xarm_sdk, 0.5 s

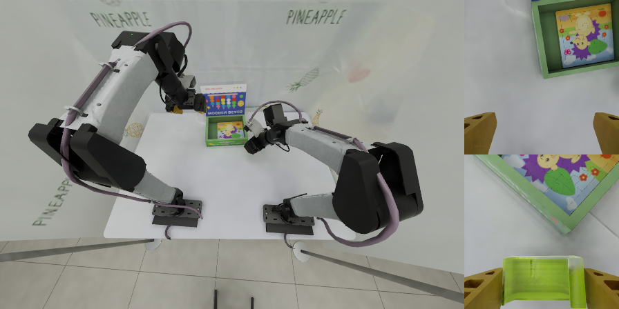R 296 -78 97, 34 43 -84, 76 -65 -2, 60. L 320 177 257, 29 -9 -95, -3 -100 9, 78. Camera -72 -8 624, 49 3 -87, 6 -100 -1
right.set_servo_cartesian([296.0, -77.8, 97.2, -178.9, -33.2, 49.1])
right.set_gripper_position(542)
left.set_servo_cartesian([320.2, 176.7, 256.9, 174.9, -17.1, -0.3])
left.set_gripper_position(703)

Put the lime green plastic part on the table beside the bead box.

right.set_servo_cartesian([288.6, -123.0, 61.4, -179.8, -34.4, 32.1])
right.set_gripper_position(493)
left.set_servo_cartesian([382.6, 102.2, 144.6, 171.9, -0.1, 6.7])
left.set_gripper_position(632)
